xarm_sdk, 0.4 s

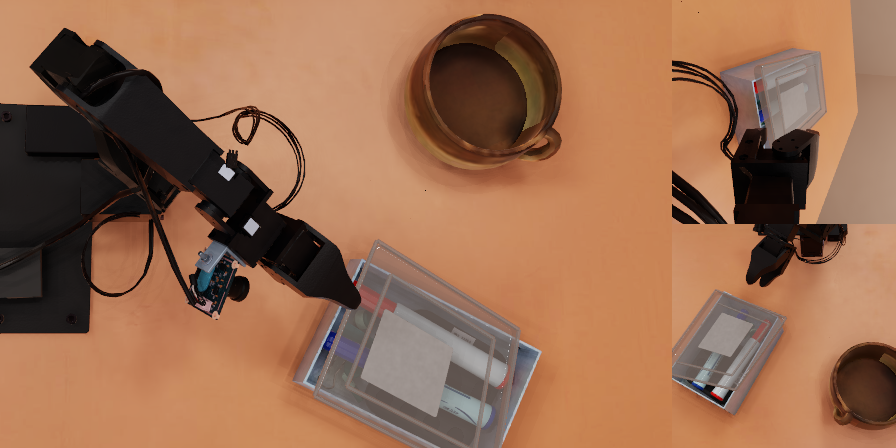R 98 -79 94, 63 -52 -58, 46 -35 82, 31. Camera -23 -113 704, 21 12 -97, 98 -5 20
arm.set_servo_cartesian([98.4, -78.9, 93.7, 125.3, 0.8, 51.0])
arm.set_gripper_position(345)

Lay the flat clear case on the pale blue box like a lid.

arm.set_servo_cartesian([86.3, -72.6, 111.0, 123.2, 0.8, 49.8])
arm.set_gripper_position(352)
